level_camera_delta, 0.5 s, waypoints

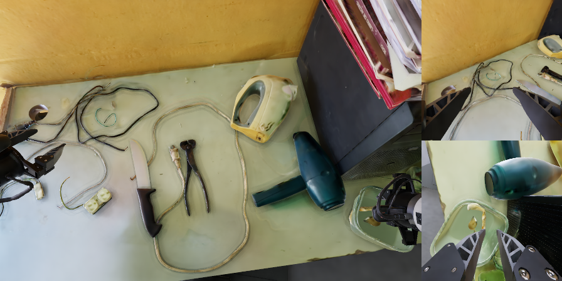R 416 696 139, 3 96 30, -7 -29 95, 24. L -405 649 285, 36 55 75, 89 3 -46, 82. Camera 799, 0 91 40, 100 0 0

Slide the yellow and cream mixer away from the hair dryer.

R359474510522458549501
